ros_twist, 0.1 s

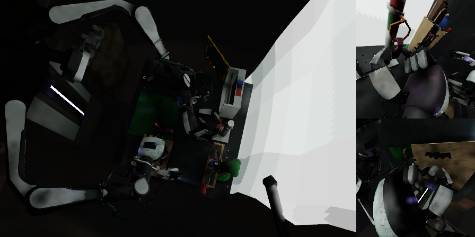R 389 -150 33, -16 1 -99, 0 -100 -1, 17, tips 20 93 72, 20 50 76, 16 74 8, 35 72 0, 52 73 -14. L 609 10 87, 91 1 -42, 1 -100 0, 31, tips 33 -97 69, 30 -39 70, 21 -72 11, 36 -69 -3, 50 -67 -14. Camera 531 -268 1162, -7 25 -97, 97 26 0

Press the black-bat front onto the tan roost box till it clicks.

right_twist: {linear: {x: 0.000, y: 0.000, z: 0.000}, angular: {x: 0.00, y: 0.00, z: 0.00}}
right_gripper: {position: 0.000}
right_thumb: {thumb_x: 0.000, thumb_y: 0.000, thumb_z: 0.000}
right_index: {index_x: 0.000, index_y: 0.000, index_z: 0.000}
right_middle: {middle_x: 0.000, middle_y: 0.000, middle_z: 0.000}
right_ring: {ring_x: 0.000, ring_y: 0.000, ring_z: 0.000}
right_little: {little_x: 0.000, little_y: 0.000, little_z: 0.000}
left_twist: {linear: {x: 0.010, y: -0.001, z: 0.004}, angular: {x: -0.02, y: -0.27, z: 0.00}}
left_gripper: {position: 0.036}
left_thumb: {thumb_x: 0.000, thumb_y: 0.000, thumb_z: 0.000}
left_index: {index_x: 0.000, index_y: 0.000, index_z: 0.000}
left_middle: {middle_x: 0.000, middle_y: 0.000, middle_z: 0.000}
left_ring: {ring_x: 0.000, ring_y: 0.000, ring_z: 0.000}
left_little: {little_x: 0.000, little_y: 0.000, little_z: 0.000}
